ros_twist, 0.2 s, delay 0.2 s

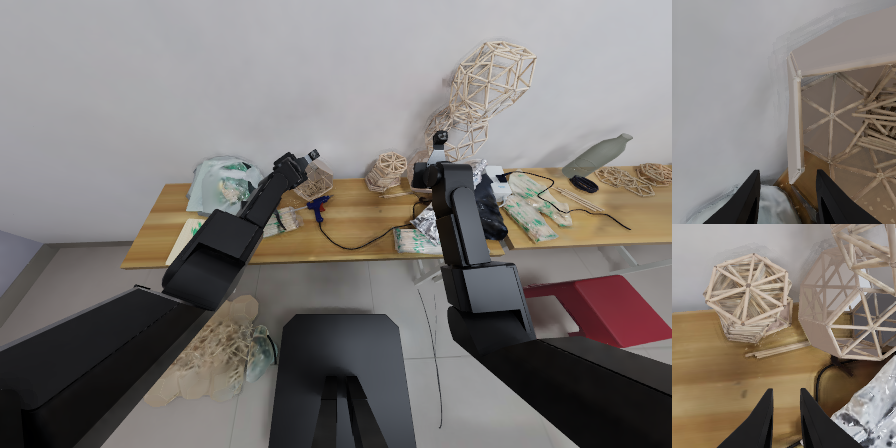R 634 -235 236, 72 -5 -69, -6 -100 1, 16. L 741 174 167, 81 6 -58, -46 -54 -70, 35. Base. Camera 217 24 659, 50 0 -87, 0 -100 0

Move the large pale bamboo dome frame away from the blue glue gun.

right_twist: {linear: {x: 0.000, y: 0.000, z: 0.000}, angular: {x: 0.00, y: 0.00, z: 0.00}}
right_gripper: {position: 0.017}
left_twist: {linear: {x: 0.026, y: -0.001, z: -0.018}, angular: {x: 0.00, y: -0.01, z: 0.00}}
left_gripper: {position: 0.034}
cmd_vel: {linear: {x: 0.000, y: 0.000}, angular: {z: 0.00}}
